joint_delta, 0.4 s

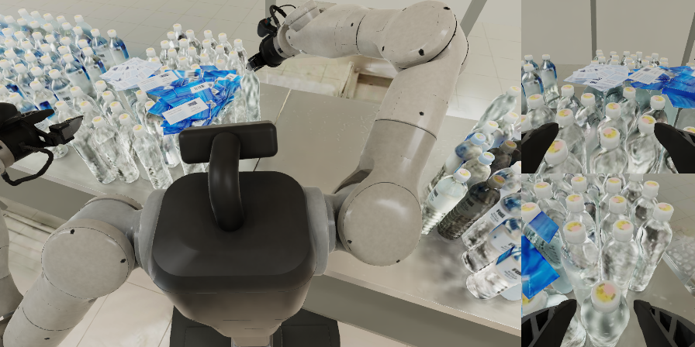R joints -139 64 127 -79 121 21 16, 612 -66 257, 54 51 -67, 69 -72 1, 51. L joints 120 -47 -160 -123 -49 52 -50, 355 398 313, 88 -38 -27, -39 -92 2, 82. Camera -217 -24 771, 62 -4 -78, -8 -100 -2

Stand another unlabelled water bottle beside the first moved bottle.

R434547511571507486504460
